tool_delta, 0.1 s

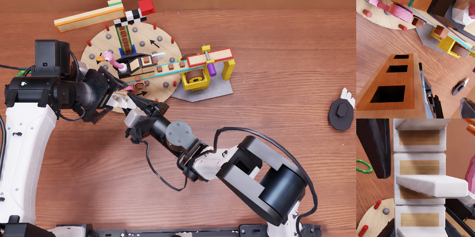R -116 723 294, -76 -1 65, 54 -58 61, 31. L -140 670 285, 53 79 32, 54 -60 59, 68. Camera 895, 1 95 33, 100 -1 0

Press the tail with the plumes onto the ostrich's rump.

R502502500499501500469 L503489508504500496501
